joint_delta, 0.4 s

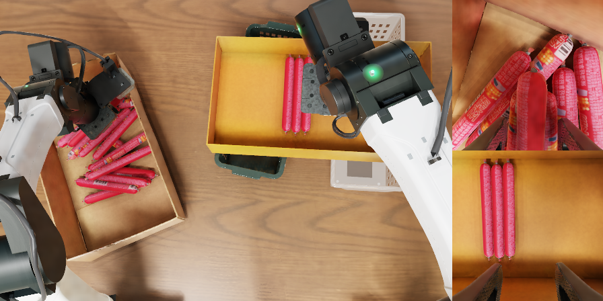R joints 26 106 105 -73 8 27, 377 -103 232, 32 -2 -95, -6 -100 1, 39. L joints 11 113 75 -37 6 56, 407 321 50, 26 -4 -97, -68 -71 -15, 37. Camera 144 -3 875, 21 9 -97, 2 -100 -9

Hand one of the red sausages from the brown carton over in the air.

R500500500500500500499 L499502498504504511499
